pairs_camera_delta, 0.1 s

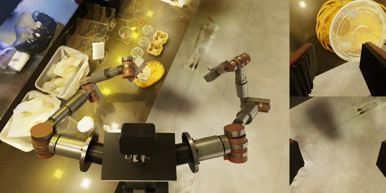R 431 -148 1212, -3 2 100, 78 -62 3, 72. L -41 -144 1181, 16 13 98, 66 -75 -1, 40. Camera 1270, 0 -30 -95

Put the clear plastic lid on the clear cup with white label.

R: position x=+0 y=+0 z=+0 rotation rx=-0.1 ry=+0.0 rz=+0.0 | L: position x=-7 y=-5 z=-35 rotation rx=+0.4 ry=-0.2 rz=+0.0 grip=+10
